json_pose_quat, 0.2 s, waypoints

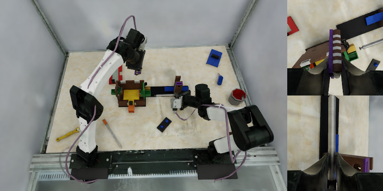R 320 -144 79, 50 76 -42, 65 0 76, 13. L 402 50 226, 47 -24 -85, -36 -93 7, 16. Camera -194 7 963, 51 2 -86, -2 -100 -4
{"right": {"position": [0.320, -0.144, 0.079], "rotation": [0.002, 0.461, 0.707, 0.537], "gripper": 0.013}, "left": {"position": [0.402, 0.050, 0.226], "rotation": [0.083, 0.948, -0.165, 0.261], "gripper": 0.016}}

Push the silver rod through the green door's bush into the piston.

{"right": {"position": [0.339, -0.141, 0.104], "rotation": [0.029, 0.429, 0.698, 0.573], "gripper": 0.000}, "left": {"rotation": [0.082, 0.948, -0.165, 0.260], "gripper": 0.000}}
